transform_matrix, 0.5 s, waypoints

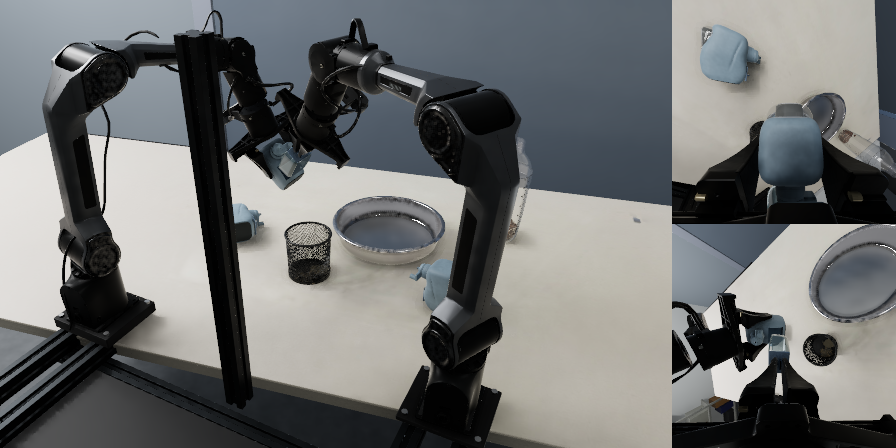R 265 32 260, 43 46 -78, -22 -78 -59, 3. L 336 111 193, 25 -26 -93, 77 -54 35, 60. Camera -594 -331 649, 82 28 -50, 33 -94 0
right matrix: 0.875 -0.225 0.429 0.265 -0.427 -0.776 0.464 0.032 0.228 -0.589 -0.775 0.260; gripper: 0.003
left matrix: 0.591 0.767 0.248 0.336 0.804 -0.537 -0.256 0.111 -0.063 0.351 -0.934 0.193; gripper: 0.060

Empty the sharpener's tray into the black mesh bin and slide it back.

right matrix: 0.880 -0.216 0.424 0.268 -0.418 -0.775 0.473 0.035 0.227 -0.594 -0.772 0.259; gripper: 0.000
left matrix: 0.591 0.767 0.248 0.337 0.804 -0.537 -0.256 0.111 -0.063 0.351 -0.934 0.193; gripper: 0.018
